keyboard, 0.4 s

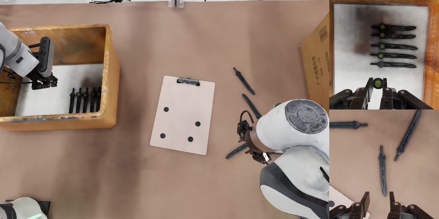R 226 740 126, -2 100 1, 46 2 -89, 38. L -452 706 363, 8 100 0, 6 -1 -100, 20. Camera 853, -5 94 33, 100 6 0

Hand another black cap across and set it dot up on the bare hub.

R> a1 f49 L> d2 f63 e1 j2 x20
